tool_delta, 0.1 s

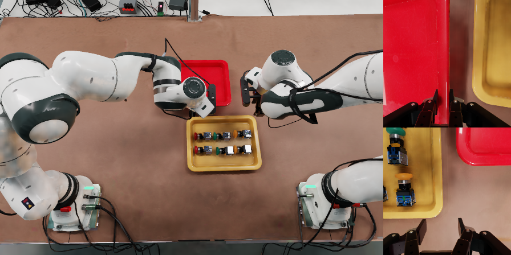R 282 930 442, 0 100 -1, -3 1 100, 57. L -6 957 472, -2 96 28, 1 28 -96, 20. Camera 1032, -1 94 35, 100 1 0

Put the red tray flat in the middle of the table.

R500500500500500500501 L510503537501501500480
